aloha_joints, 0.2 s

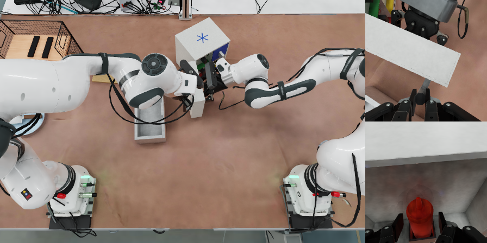R joints -33 77 66 -124 -76 166 -20, 403 -30 92, -5 75 -65, 100 9 2, 58. L joints -48 4 -11 -132 5 153 -7, 319 21 207, 16 -25 -96, -82 -57 1, 17. Camera -90 27 1044, 34 0 -94, 0 -100 0
[-0.845, 0.076, -0.186, -2.304, 0.079, 2.670, -0.121, 0.20, -0.570, 1.338, 1.151, -2.160, -1.318, 2.894, -0.356, 0.65]

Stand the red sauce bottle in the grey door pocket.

[-0.845, 0.076, -0.186, -2.304, 0.079, 2.670, -0.121, 0.00, -0.617, 1.330, 1.174, -2.195, -1.297, 2.873, -0.378, 0.65]
